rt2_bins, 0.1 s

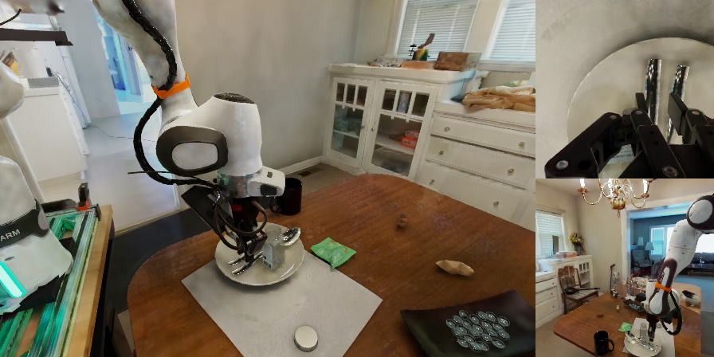R 409 -85 62, -1 0 -100, -26 96 0, 27. Camera 285 -527 485, 34 82 -46, 92 -39 -2

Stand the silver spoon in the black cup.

0 127 128 123 128 128 128 176
